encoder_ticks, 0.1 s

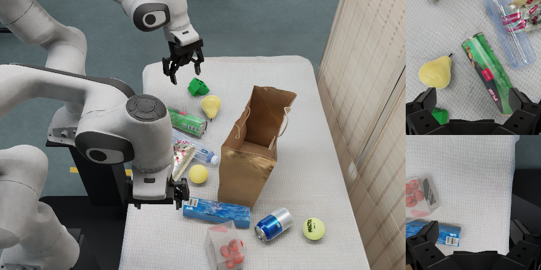R joints -1 -40 1 -154 0 114 45, 329 -247 289, -2 -1 -100, -100 -1 2, 85. L joints 6 -28 9 -161 -12 138 35, 368 315 206, 14 -18 -97, -84 -54 -2, 85. Camera 444 -735 1108, -1 66 -75, 100 2 0
2042,1596,2059,292,2051,3342,2556,85,2122,1734,2155,218,1917,3620,2452,85

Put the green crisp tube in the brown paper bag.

2042,1596,2059,292,2051,3342,2556,85,2111,1781,2190,193,1839,3694,2455,85
